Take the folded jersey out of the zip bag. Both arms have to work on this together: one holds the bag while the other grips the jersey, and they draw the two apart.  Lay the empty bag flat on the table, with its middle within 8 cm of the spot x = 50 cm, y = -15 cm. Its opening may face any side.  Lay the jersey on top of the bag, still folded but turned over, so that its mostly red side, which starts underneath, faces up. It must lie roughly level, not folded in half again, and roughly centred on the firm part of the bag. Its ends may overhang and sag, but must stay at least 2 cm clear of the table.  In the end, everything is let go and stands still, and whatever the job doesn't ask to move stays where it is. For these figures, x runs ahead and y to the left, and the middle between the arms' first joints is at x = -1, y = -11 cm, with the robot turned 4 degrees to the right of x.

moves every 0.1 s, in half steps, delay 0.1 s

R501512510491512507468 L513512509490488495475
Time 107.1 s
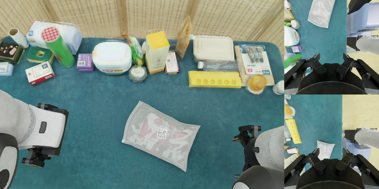C570 R563647257496600498489498401083e555559145 L441645269501600501492501400084e430560154

R504526520482522517468 L525526516483478490475
R509536533478526520471 L536538527477476488478
R509536537478526520481 L538536529479474488487
R503534534480526520490 L542536528481474488500
R505538537480526520500 L542540530481476488500
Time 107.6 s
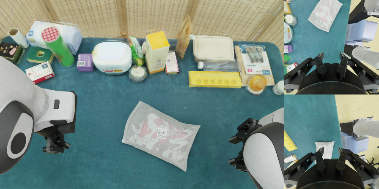C570 R564656263479596484470478407053e557555161 L448653274512598486512484402060e431555169

R509544539480526518500 L545546532481476488500
R505544539478524518500 L547548534481474488500
R502524526487514511500 L530528521489484493500
R504524526489514511500 L528528521489486493500
R502532526487520515500 L536534521485480491500
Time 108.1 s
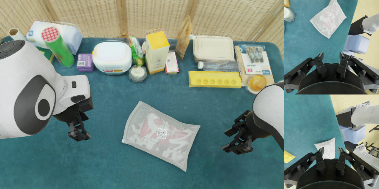C570 R565665271463590476458461418053e561554184 L458663280524594476528469409060e433553189

R506534525487516513500 L532536521487486491500
R507540531487516513500 L532540525489486493500
R497532532485520515500 L538534523487480491500
R502530524487516513500 L533536517487484491500
R508542527487516513500 L532544523487484491500
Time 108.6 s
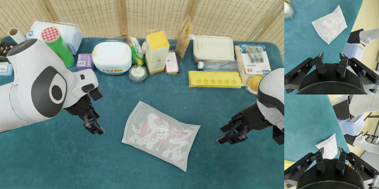C570 R566676277447580472451445433053e564557200 L466674285536588468539455420060e434555202

R497536530487520515500 L538540523485480491500
R502532524489516513500 L533536517487484493500
R504540524487516513500 L532544519487484493500
R496538526485520515500 L536542519487478491500
R500532522487516513500 L529536515489486491500
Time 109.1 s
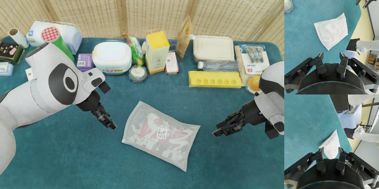C570 R565685283434570474448431449053e569565215 L475683289548580465548442434060e436559217

R502542522487516513500 L529546517487486493500
R496540524484522517500 L535544517483478490500
R498532518489516513500 L525536512489484491500
R501538516487514513500 L521542510489484491500
R490530517485520513500 L525536510487480491500
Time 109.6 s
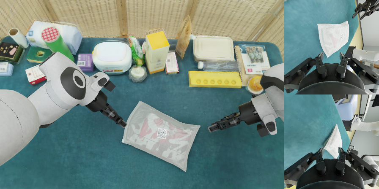C570 R565695287423559477450420466053e574574227 L481694292558573464552432449060e437566230

R495528514489516513500 L522536506489486491500
R499534508491514511500 L518536506489488493500
R493520511489514511500 L515522507489484493500
R493522509489514511500 L516526503489486493500
R495522506491510507500 L512526503492490495500
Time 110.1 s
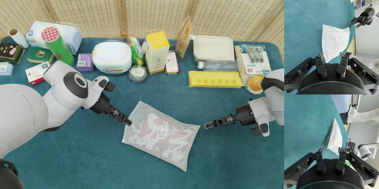C570 R563703290413547483455412483053e578581233 L486704293569563465553423465060e437571238

R497512506493510507500 L512516505494492495500
R495506506493508507500 L508512503494490495500
R496512502493508507500 L506516499492490495500
R498516502493508505500 L506516499494492495500
R496510504493508505500 L508512499494492495500
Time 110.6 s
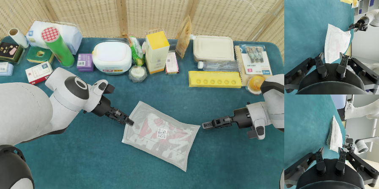C570 R563706290410542487459409491053e580585236 L487707293573560467553420473060e436574241

R496508504493508505500 L508512501494492495500
R498508504495506506500 L504510500494494497500
R502506502 L502506500
hold
hold
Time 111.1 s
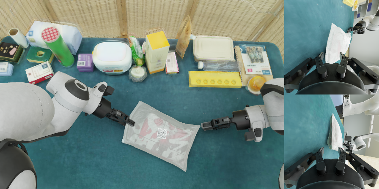C570 R562708290408539489461408496053e581587237 L488709293575557468553418478060e436575243

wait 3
R496500500 L500502496
R494502499 L501504490
R492502499 L501506486
R494504499 L499506486502500498500
R494502499 L499504490
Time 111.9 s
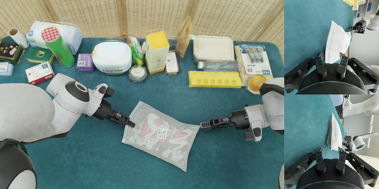C570 R561708290408538489462408496053e581587237 L489710291576557467552418478060e436576243

R492502501 L498504496
R490504501 L500506500
R488504501 L502508500
R488504499 L500510500
R490502499 L500510502
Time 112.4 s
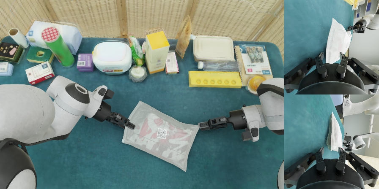C570 R559708290408538489462408496053e581587237 L488711290576556468552417478060e436576243

R492502499 L500510502
R494502499 L500512502
L498512502
L498514502
L500500500
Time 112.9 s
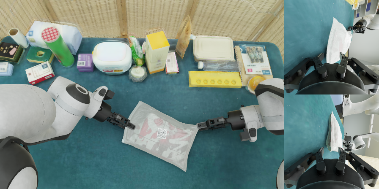C570 R558709290408538489462408496053e580587237 L489711290576556468551417478060e436576244

L500500500500500500500
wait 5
R492500499 L502498498
R482502498 L504494498502500504500
R480504498 L513494493
R484506499 L521494490
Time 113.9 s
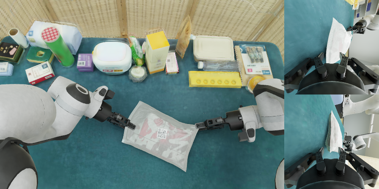C570 R555709290408539489462408496053e579586237 L490711289575557468553418477060e436576243

R492502499500500500460 L523500488
R494500499500500500460 L517500493
R494500499500500500460 L512498495
R496502500500500500460 L513498493
R498504500500500500460 L515498493
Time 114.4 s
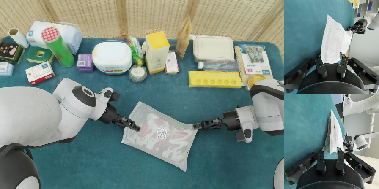C570 R554709289408539489462408496040e578586237 L494711288575558468553418477060e438575242

R498504502500500500460 L510498495500500500460
R498506502500500500460 L504496498500500500460
R498506502 L498494502500500498460
R498504502 L496492502500500498460
R498504502 L498490500498500498461
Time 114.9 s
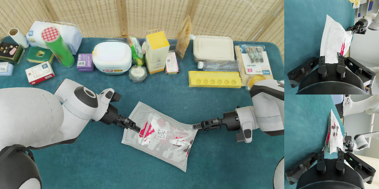C570 R554709289408539489462408496040e578586237 L494711288575558468553419477030e438575242

R498504502 L502488498498500498470
R496504504 L506488497498502498479
R492504503 L510492495498502498487
R492504503 L510494495498502498488
R492504503 L510494495498500498488
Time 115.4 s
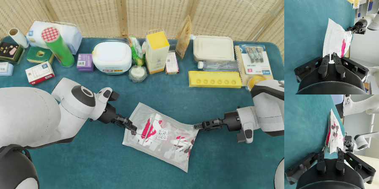C570 R555709289408539489461408496040e579586237 L493711288575558468553419477013e437575242

R492504503 L510494495498500498488
R492504503 L510494495
R492504503 L510494495
R492504503 L510494495
R492504503 L485494507
R492504503 L460494517
R494504503 L437492529
R500504502 L429490530
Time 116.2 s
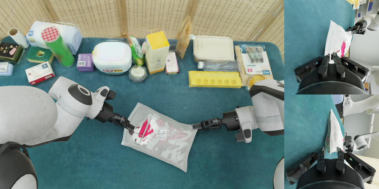C570 R553709289408539489462408495040e578586237 L486710291575558468553418477013e436575242

R506504501 L433488528500502502490
R508504499 L437488527501502506490
R510504497 L450486524501500506490
R515504493 L448480522503500508490
R521504492 L442478521505500512490
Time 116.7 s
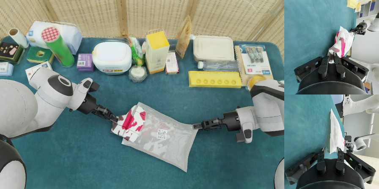C570 R554710289408538490462408496040e579586237 L471708298572562469557421476013e431575242

R521504490 L446478521505500512490
R521504490 L448470518505500512490
R521504490 L448466518507500517490
R519504490 L452462518507500515490
R519504492 L461454513505500516490
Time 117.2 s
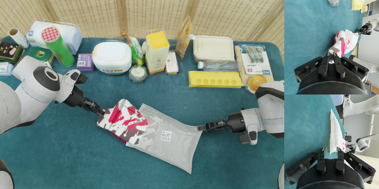C570 R559710287408539490462408496040e581586237 L457701304563573474567432471012e430570237

R515502491 L463450511506500519490
R511502493 L471456510507500517490
R504498498 L488446503505500514490
R498496502 L496444502506500519490
R496494502 L499448506507500515490
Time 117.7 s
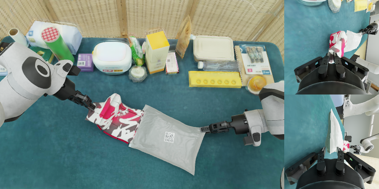C570 R561710287408539489462408496040e581587237 L452690307551583478576445467012e431564227

R491494509 L500440498505498512490
R485492515 L492446497505498514490
R482492517 L496438504507500517490
R474494524 L502430500507498517490
R469494531500498502490 L496438500504498518490
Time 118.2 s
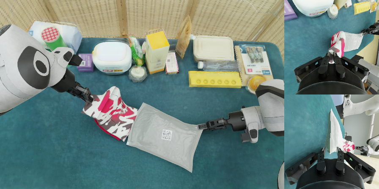C570 R557709291409539489461408495040e580587238 L452673308538591484584459464012e433558214

R471496530 L498448502505498514490
R467500535 L501440506505498514490
R462498541500498500490 L495440512507500517490
R460496543 L497438514507500517490
R458496544 L501436514505498516490
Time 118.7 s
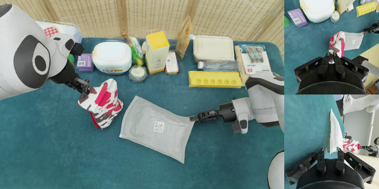C570 R548709300409539487461408494040e577589240 L453659311526596490588472462012e433555207

R460498543 L496440522504498518490
R465498537 L498444524504498518490
R462498539498496502490 L502450518505498516490
R465496537 L501464516506498519490
R477498528 L501476512505498512490
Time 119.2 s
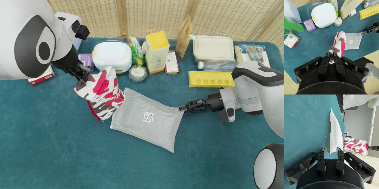C570 R539709310409539486462408494040e574592243 L453647317510599496592489462012e434555204

R485498513 L513480509503498510490
R491498507 L515484507503498510490
R491496509 L517482510503498510490
R493500507 L518488506501498508490
R496502504 L508494505501498506490
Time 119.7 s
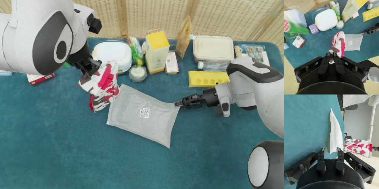C570 R536709313409539486462408494040e573595245 L459644320502600499593498463012e436555205

R498502502 L510496503
R498500502 L512494501502498504490
R498500502 L506494503
R498502502 L508494505502500504490
R496502502 L510494503
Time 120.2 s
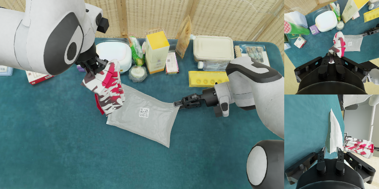C570 R536710313409538486462408495040e573595245 L462644320499600500593501463012e436555205

L504494500
L498494500
L492496499
L494496499
L496498500
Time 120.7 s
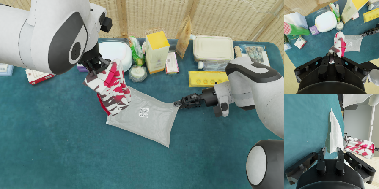C570 R536710313409538486462408495040e573596245 L463643321498600501593502463012e437555206

hold
hold
hold
hold
hold
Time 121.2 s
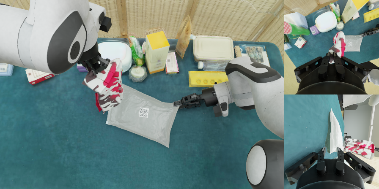C570 R536710313409538486462408495040e573596245 L462643321498600501593502463012e437555206

hold
hold
hold
hold
hold
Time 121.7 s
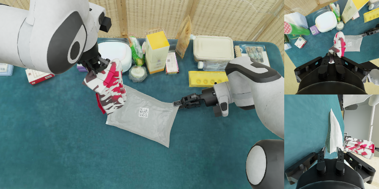C570 R536710313409538486462408495040e573596245 L462643321498600500593502463012e437555206

hold
hold
hold
hold
hold
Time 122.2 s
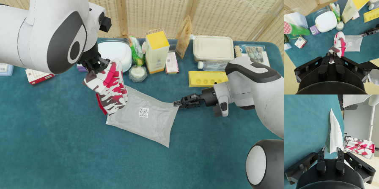C570 R536710313409538486462408495040e573596245 L462643321498600500593502463012e437555206

hold
hold
hold
hold
hold
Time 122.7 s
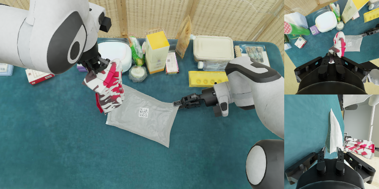C570 R536710313409538486462408495040e573596245 L462643321498600500593502463012e437555206

hold
hold
hold
hold
hold
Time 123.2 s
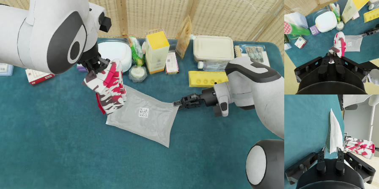C570 R536710313409538486462408495040e573596245 L462643321498600500593502463012e437555206

hold
hold
hold
hold
hold
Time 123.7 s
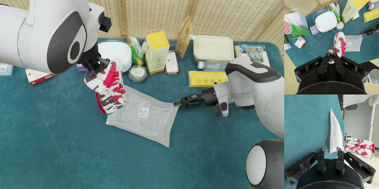C570 R536710313409538486462408495040e573596245 L462643321498600501593502463012e437555205

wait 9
L499528494504498502490
L499558486510496505490
R500500500502500500490 L502576482512496505490
L508556477514498505490
L510532475515498507490
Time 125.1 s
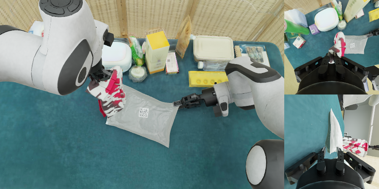C570 R536710313409538486462408494040e573596245 L463656318495600507594507465012e437555203

L538514473515500507490
L562508475512500505490
L572502482510500505490
L564504482507500507490
L560508479505500507490
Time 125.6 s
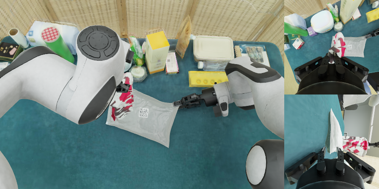C570 R536710313409538486462408494040e573596245 L477658311490598518593516466012e438554198

L564510478503500506490
L539506489
L537510489499500506490
L545514486501500506490
L562518481501500508490
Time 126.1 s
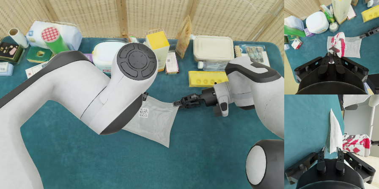C570 R536710313409538486462408494040e573596245 L489660307485597520592521466012e441554200

L560524481503498508490
L549528486503498508490
L537526489
L541530488502500504490
L541534492501500506490
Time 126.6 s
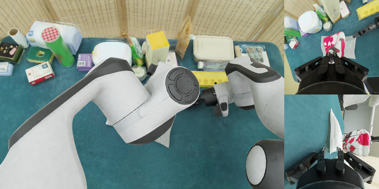C570 R536710313409538486462408494039e573596245 L503667302479595522590527467012e446556206

L537530491
L539532487502500504490
L535528491503498506490
L548538484501500506490
L549538486501500506490
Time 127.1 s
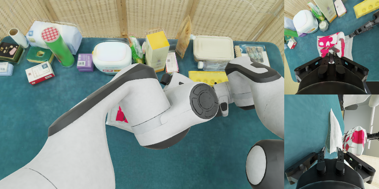C570 R536710313409538486462408494039e573596245 L513676297475594523589531467012e450559211

R502496500500500500514 L526516498503498508490
R502492500500500500513 L514508497503498512490
R530480505500500500513 L514504495505500514490
R555468509500500500507 L514506497507500517490
R574460508 L510504501507500517490
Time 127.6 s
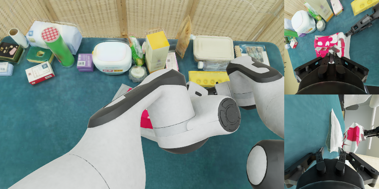C570 R541708314409540486461408493053e574595245 L517679296466590527585542469012e456562216

R570466502 L508504501505500516490
R554476497498502502500 L506502503505500514490
R555478495498504500500 L506502501505498514490
R563476491498504498500 L508504501505498514490
R569470490500504498500 L508504501505500514490
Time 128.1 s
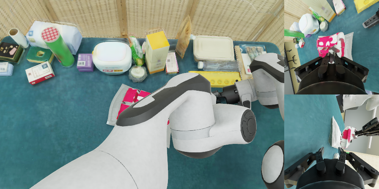C570 R560703313410541489459409494053e581594242 L519679296453583531579555471012e461566219

R541478494 L504504500503500508490
R537484491500504498500 L504502500503500508490
R547486488498504496500 L504502502505500512490
R572476484498508496500 L508504499507500515490
R545476490 L508504499503500508490
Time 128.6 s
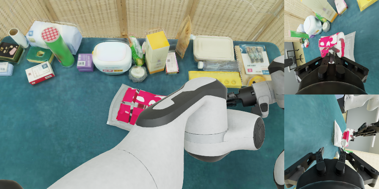C570 R575699310411545493456410496053e584592239 L520680295446577535573563473012e466569221

R537484489500504500500 L504500502501500508490
R541488490500504496500 L502500504503498510490
R570482484501508494500 L508504499505498514490
R576476479500510496500 L512506497505500512490
R564480480498508498500 L508502501505500512490
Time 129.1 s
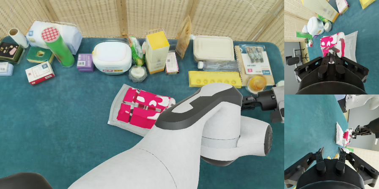C570 R588697307413549498451413498053e588590236 L522680295440571536568570475012e470572222

R560484481498506496500 L504500502505500512490
R537486487 L504502500503500508490
R541482488500506498500 L506504499503500508490
R543484486498506498500 L504502500503500508490
R554484483498508498500 L504502500503498510490
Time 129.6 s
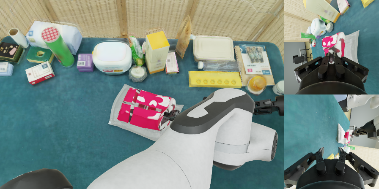C570 R601696303415553503447415501053e592588233 L522680294435565539562576478012e475575223

R537484487 L506504501501500508490
R518490496500502500500 L508502501506500519490
R510494499 L514504497510500529490
R506492499 L523508492513498535490
R502492498 L525508494513498535490
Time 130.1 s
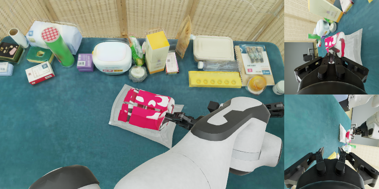C570 R608694301416554505446416502053e594588231 L525682293422546543543589484012e484584224

R498492500 L512500501508500521490
R498494500 L510502501506500519490
R500494500 L508498501506500521490
R500494500 L512502499508498525490
R500494500 L519510494508500523490
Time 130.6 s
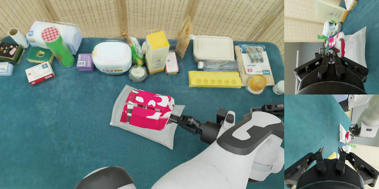C570 R608694301415553504447415502053e594588231 L528682292416529546527596490012e494596223

R500496500 L512500497508500523490
L512498499508500523490
L508502499505498512490
L504502500
L500496502
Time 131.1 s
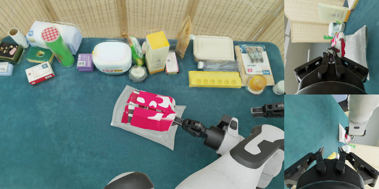C570 R608693301415553504447415502053e594588231 L530682292413515546514599495012e500606221

hold
hold
hold
hold
hold
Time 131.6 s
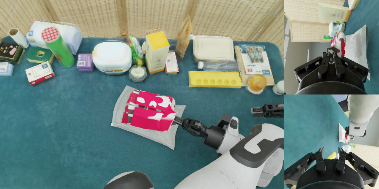C570 R608693301415553504447415502053e593588232 L530682292413515546514599495012e499604222

hold
R475506512498496502500 L492496503495500486490
R450510524498492502500 L486492505489500471490
R431518532498488502500 L479488508485502463490
R435520530500488502500 L477488508487502467490
R462514517500492504500 L486504501492502479490
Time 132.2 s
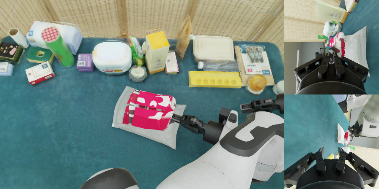C570 R595696306414551497449414499053e591590234 L527680294419538544536592486012e491592223

R463514515500494504500 L488504499494500479490
R448514516500494504500 L490500501492500473490
R448512518500494504500 L488496503490500477490
R447518513500494502500 L482496504490500477490
R449516510500494504500 L488506501490502475490
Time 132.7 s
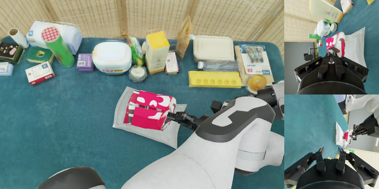C570 R583699310413548492452412496053e588592238 L525680294427556540553583481012e480580223

R449516508500496504500 L488504501492502477490
R443520507500496504500 L484494503492500477490
R442518503502496504500 L490502501490500475490
R446518501502496504500 L490504501492502475490
R441520505500496502500 L484500505492502477490
